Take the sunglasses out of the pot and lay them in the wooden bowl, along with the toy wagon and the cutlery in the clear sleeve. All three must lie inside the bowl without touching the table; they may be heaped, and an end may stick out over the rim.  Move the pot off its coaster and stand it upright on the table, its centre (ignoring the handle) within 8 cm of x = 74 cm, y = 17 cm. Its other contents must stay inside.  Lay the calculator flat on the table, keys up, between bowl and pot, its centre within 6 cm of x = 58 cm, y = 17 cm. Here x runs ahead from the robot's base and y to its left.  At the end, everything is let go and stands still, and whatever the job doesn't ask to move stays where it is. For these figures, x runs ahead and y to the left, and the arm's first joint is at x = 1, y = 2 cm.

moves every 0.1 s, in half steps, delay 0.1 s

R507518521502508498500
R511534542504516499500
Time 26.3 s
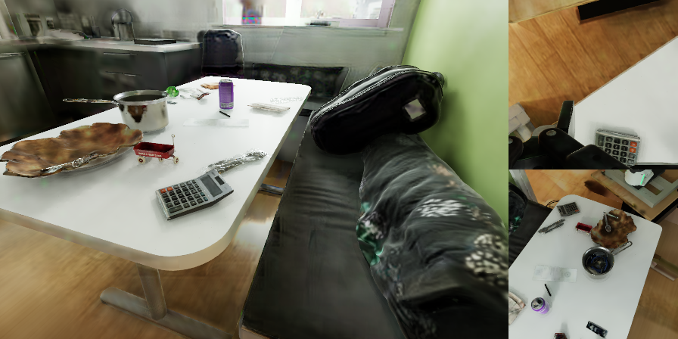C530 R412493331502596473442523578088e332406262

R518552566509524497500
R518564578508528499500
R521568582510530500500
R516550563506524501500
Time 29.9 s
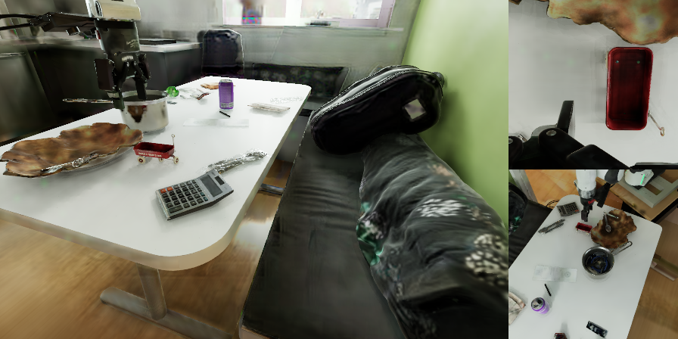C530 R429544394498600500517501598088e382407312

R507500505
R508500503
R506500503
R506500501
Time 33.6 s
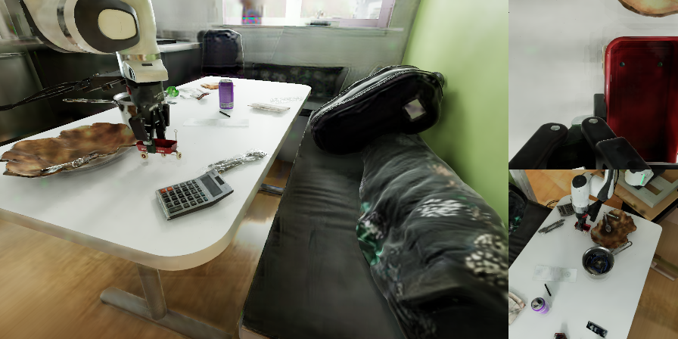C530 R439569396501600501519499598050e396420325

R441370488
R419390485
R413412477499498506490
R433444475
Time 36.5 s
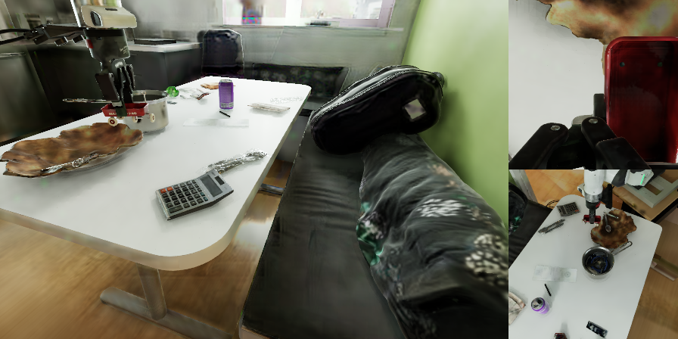C530 R422548397503600502490499599050e381407314

R469498513507444483490
R469496513507444481490
R469496513507442481490
R467496513507442483490
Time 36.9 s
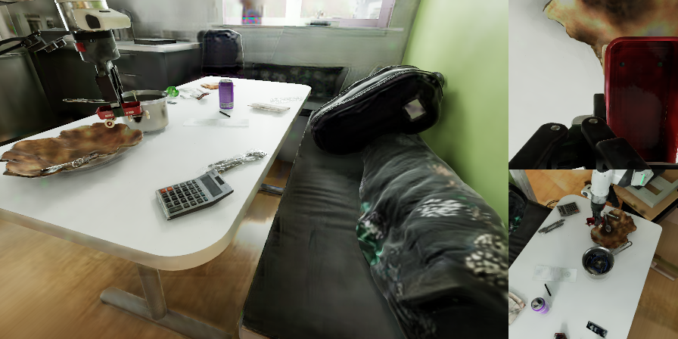C530 R418549400508599506463498593050e380407314

R467494513507442483490
R467494515507442483490
R467494515509442483490
R465496515509442485490
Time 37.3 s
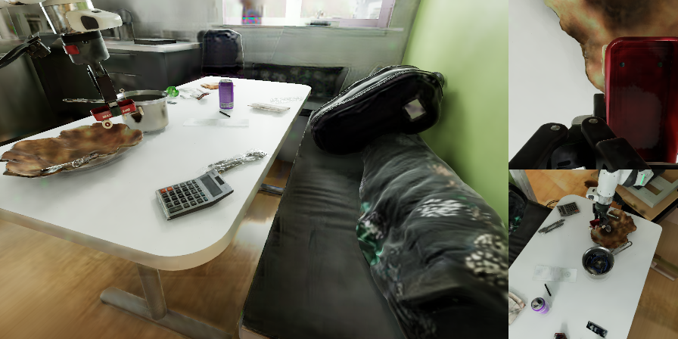C530 R413549402513599511439499579050e379407314

R467500513509442485490
R469502513507442485490
R467520515506448487490
R467538517506456489490
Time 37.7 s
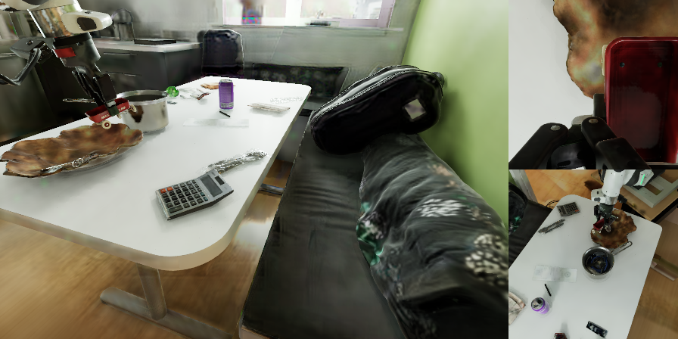C530 R409550403515597517419502559050e379407314

R473556514505470493490
R482564513507484497490
R488564512506494501490
R493556517
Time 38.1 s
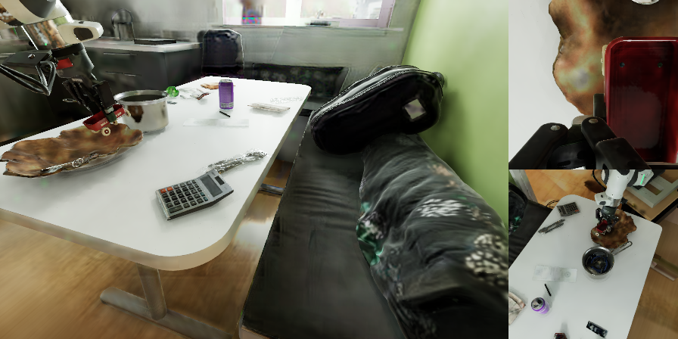C530 R406556403517597520411506546050e380409318

R496544522
R496536524
R496532524
R494530521
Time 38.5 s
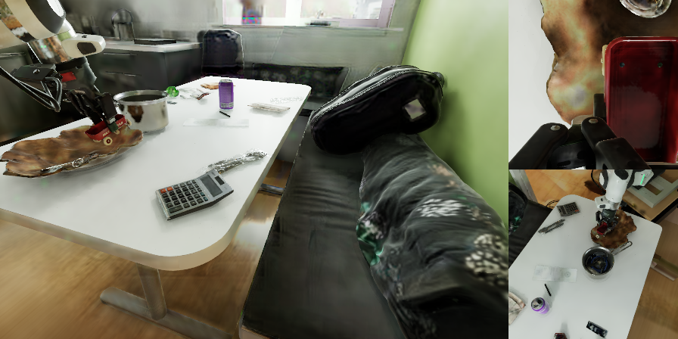C530 R405561403516597520411506545050e382412322

R495530519
R495530517
R495526515
R495520515504500501515
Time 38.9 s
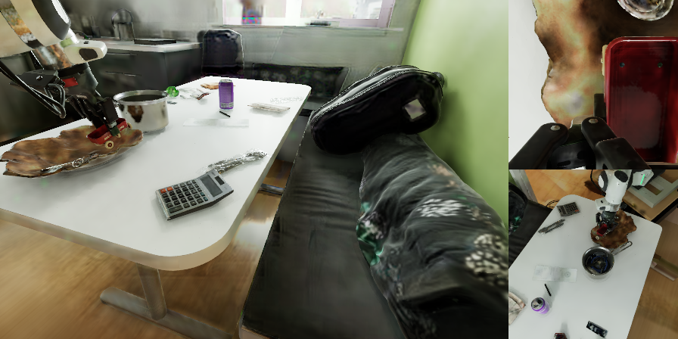C530 R405564403517597520411506545050e382413325

R495516515504498501515
R495512515504498501515
R495510515504500501508
R496510513
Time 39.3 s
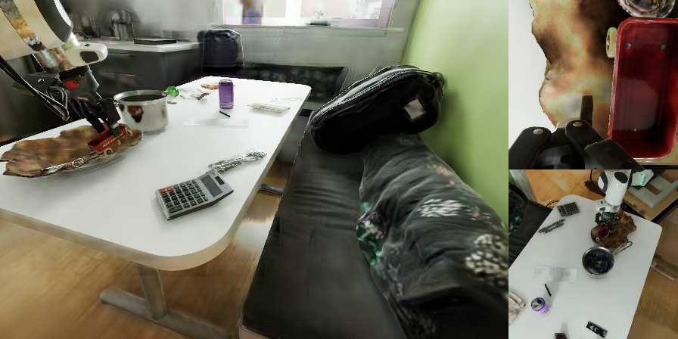C530 R405565404517596521411506545065e382414326

R496510510
R497510508
R499506504
hold
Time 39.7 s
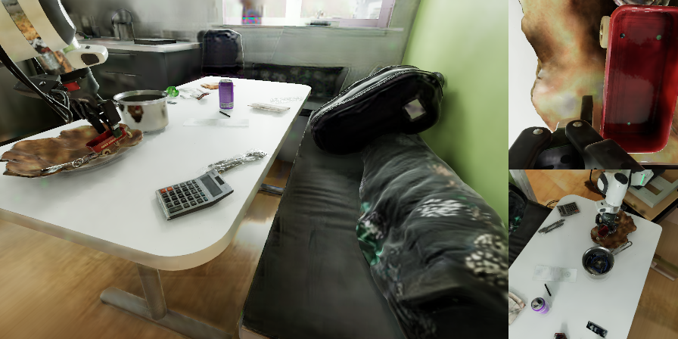C530 R405566405516596522411505545065e382415328

hold
hold
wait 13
R500470498
R501442496
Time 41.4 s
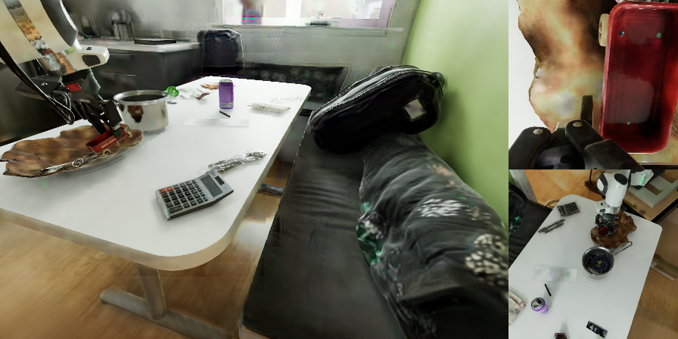C530 R405567406516596522411505545065e383415327

R526412490498502502500
R553390476493504503500
R577408466489506504523
R588434458487506504523
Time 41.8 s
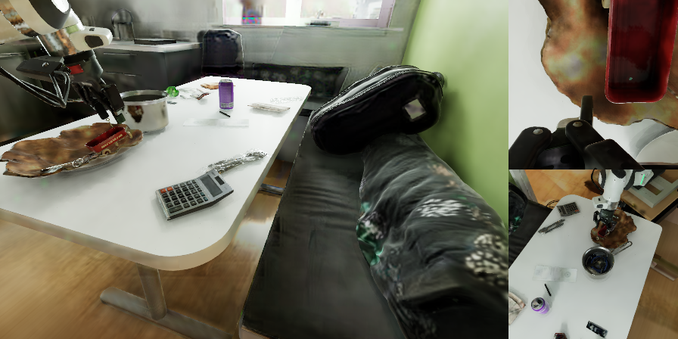C530 R409555408515596523412502548066e383411320

R586464457487508506520
R556488469491504507511
R556494479492506509500
R561492486492506511500
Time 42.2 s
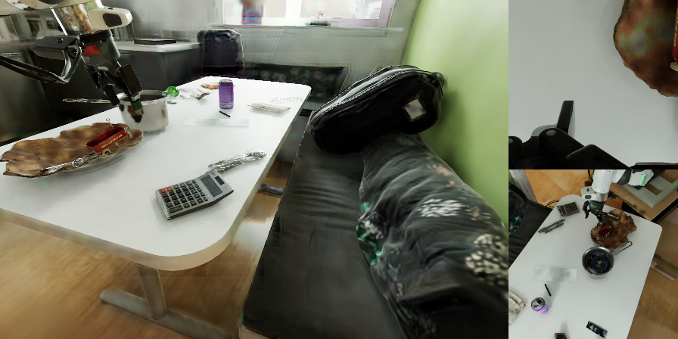C530 R422548403516597519415504552088e383407312

R577486490490508511500
R561488498492506509500
R565490501492506509500
R565494501494506513500
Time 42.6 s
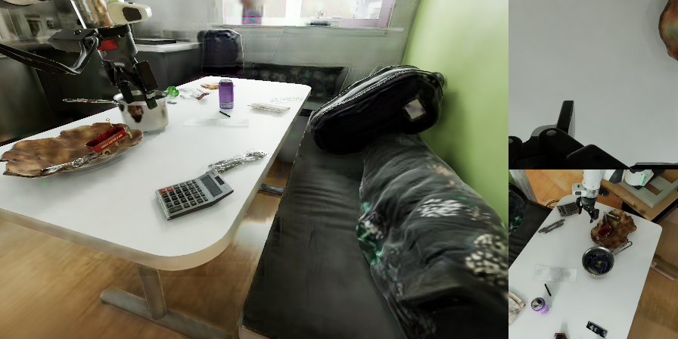C530 R434545399515598514418504557088e385407310

R575496500493508515500
R560502506496504513500
R566502507496504513500
R568504507495506515500
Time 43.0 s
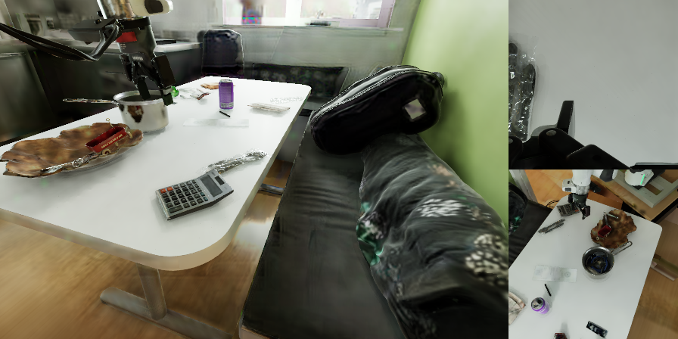C530 R445542396513599511420504560088e387408310

R578502505493508515500
R563504508496506513500
R568504507496506513500
R570504505495506515500
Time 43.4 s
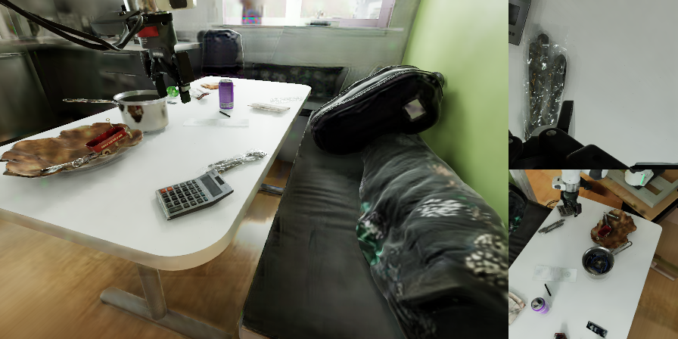C530 R456540394511599507423504564088e392410310

R583502503495508517500
R566504507497506516500
R570506507497506516500
R565508509497506516500
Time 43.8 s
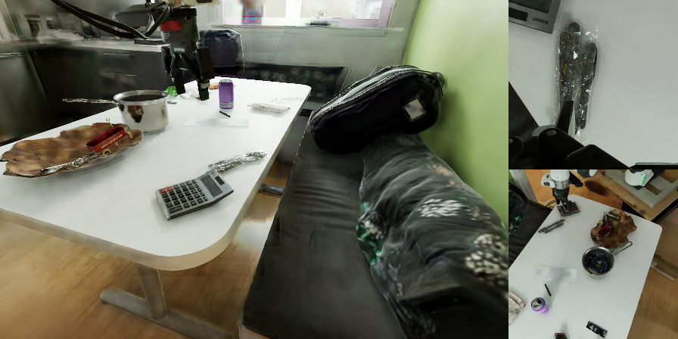C530 R467538392508600504427504568088e396412310

R565508509497506516500
R561508510498504514500
R545512511500502514500
R535514512500502512500
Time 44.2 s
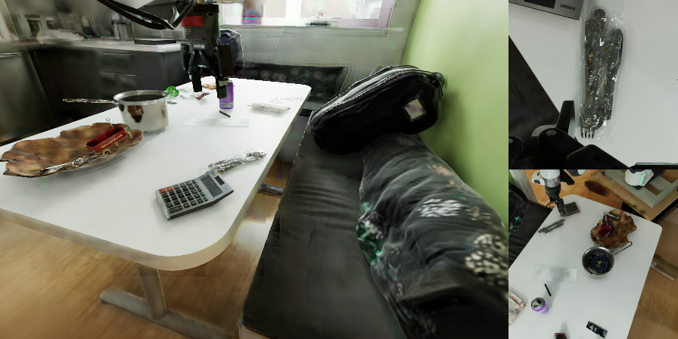C530 R477536390506600501429504571088e401415311

R526516512500500512500
R522514512500500512500
R520514511502500512500
R518514511502500512500
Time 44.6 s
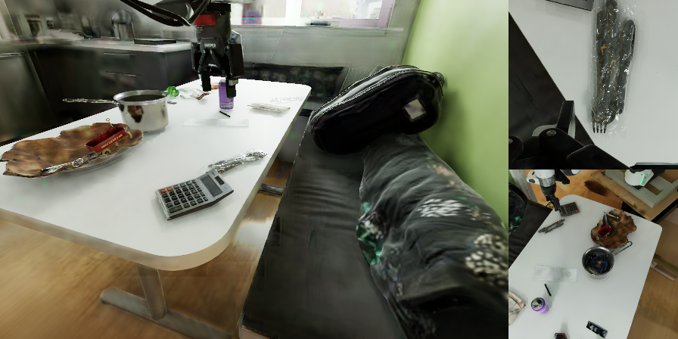C530 R481535390505600500431504572088e404418312

R518514511502500512500
R517516509502500512500
R514516511502500511500
R508518511502498511500
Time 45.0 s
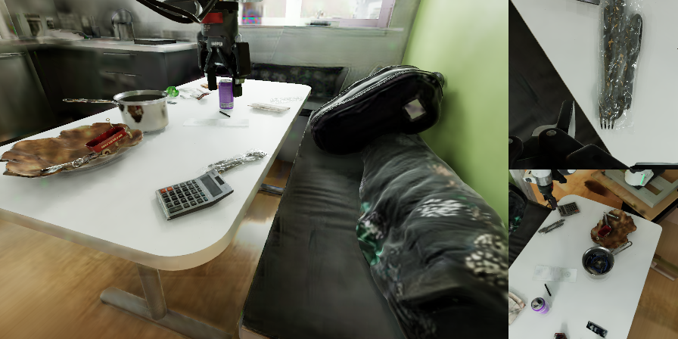C530 R485535390504600499432503573088e405419312

R502518512502498511500
R498518512502496511500
R498518512502496511500
R496518512502496511500
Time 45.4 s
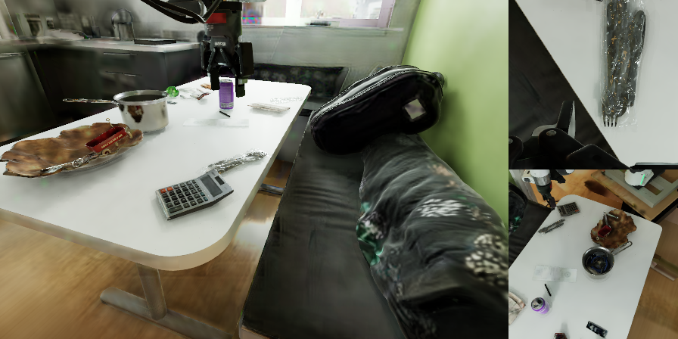C530 R486535390504600499432503573088e406420312

R496518512502498511500
R498516510503498509500
R499512508
R499506506
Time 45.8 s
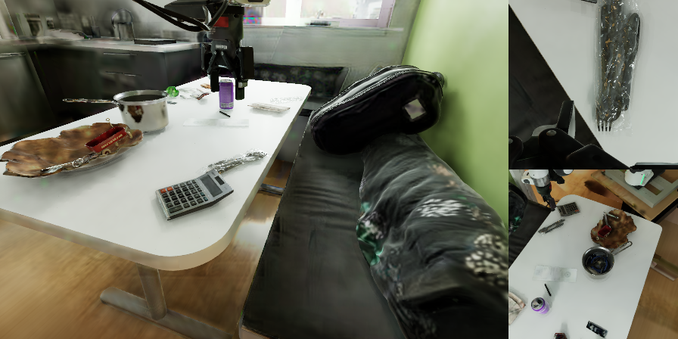C530 R486537391500600500431500573088e408421313

hold
hold
R498496500
R496496499
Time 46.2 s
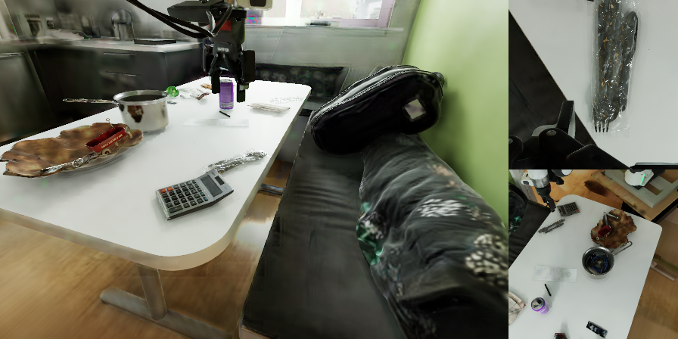C530 R486537391499600500431499572088e409422313

R496498499
R496498497
R496498497
R498498498
R499498496
R499498496
R502520500498502500485
R506544503498502500485
R509574508498504500488
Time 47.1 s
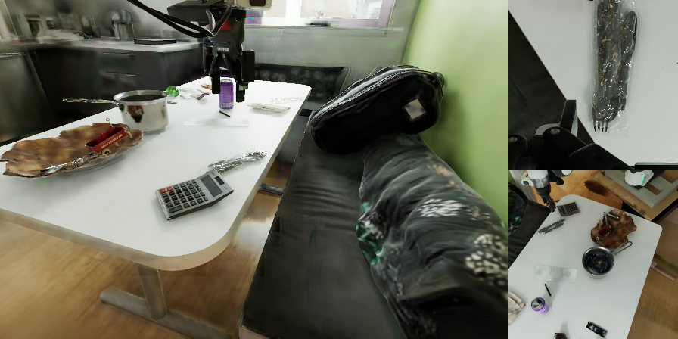C530 R486538392499600500431499572080e409423314

R516598511
R524604516501504496500
R531608521501506494500
R537608524501506494500
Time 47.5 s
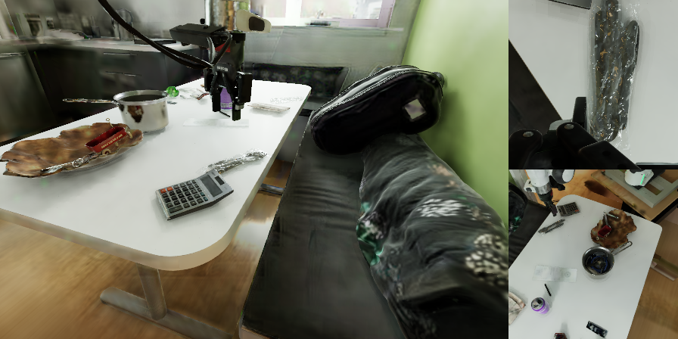C530 R484547391497600499431498572072e411426316

R539602525501506492500
R539604525501506492500
R537606522499506492500
R533582520499504492500
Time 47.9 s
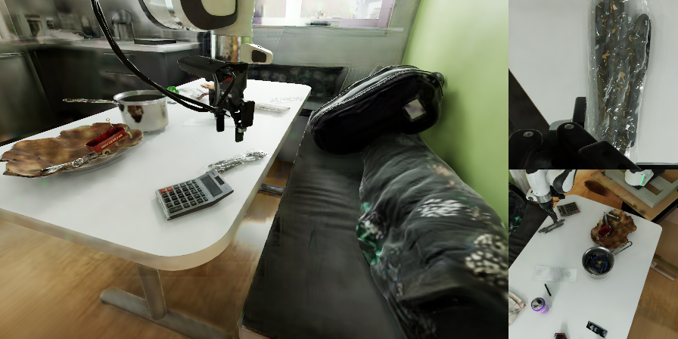C530 R486562393496600500432497574072e417435320

R530578517499504492500
R526574514499504492500
R524568512499504492500
R523564510501502492500
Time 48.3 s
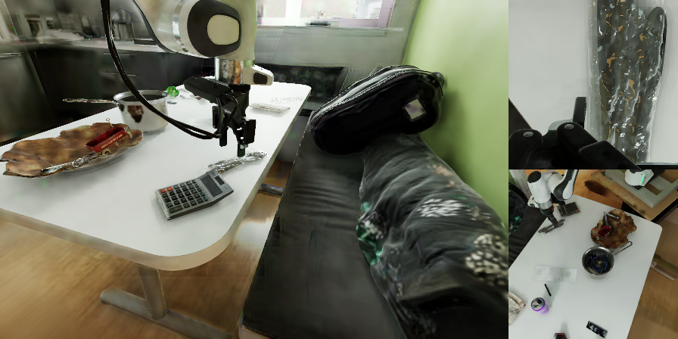C530 R488572394496600500433498574073e420442322

R523548510501502492460
R521532510499502492460
R521520508499502492460
R519514507499502492460
